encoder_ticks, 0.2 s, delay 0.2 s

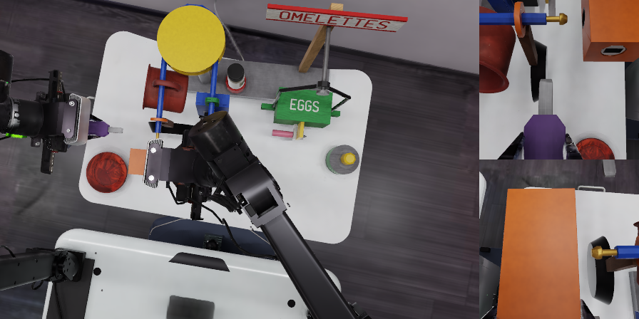R joints 43 104 106 -63 -29 -44, 268 50 313, -3 65 -76, 100 6 1, 46. L joints 4 95 99 -90 40 89, 311 212 314, 6 -64 -76, -100 -7 -2, 27. Camera 262 -67 999, 5 1 -100, 16 -99 0
2542,3233,3258,1328,1719,1551,46,2094,3129,3175,1021,2505,3063,27

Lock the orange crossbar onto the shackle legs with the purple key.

2518,3289,3332,1292,1708,1521,0,2094,3129,3175,1021,2505,3063,0
